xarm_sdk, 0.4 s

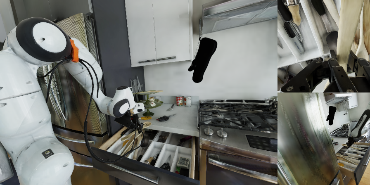R 503 -50 35, 34 -2 -94, 28 96 8, 22. Camera -130 -414 431, 87 46 -17, 45 -89 -9
arm.set_servo_cartesian([503.1, -49.6, 34.7, 175.1, 19.0, 162.3])
arm.set_gripper_position(220)

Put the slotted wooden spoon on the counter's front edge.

arm.set_servo_cartesian([532.7, -24.4, 60.8, 168.0, 20.3, 140.5])
arm.set_gripper_position(0)
